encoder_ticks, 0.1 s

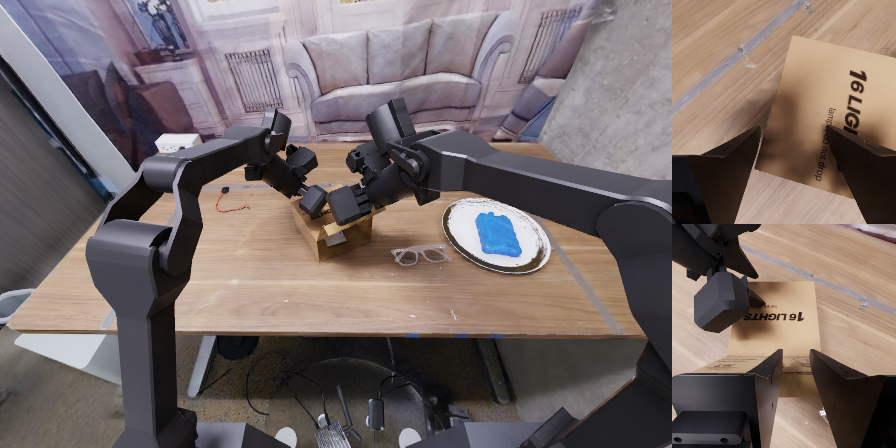R joints 28 102 84 -33 -1 -2, 420 -25 173, 55 32 -77, 50 -87 0, 25. L joints -11 125 106 -44 17 30, 510 101 102, 37 -37 -85, -70 -71 0, 61. Camera 8 23 542, 69 1 -73, 0 -100 -1
2363,3204,3003,1673,2035,2029,25,1920,3474,3253,1551,2240,2384,61

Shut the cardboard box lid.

2362,3186,2948,1712,2035,2029,26,1916,3483,3260,1540,2231,2382,61
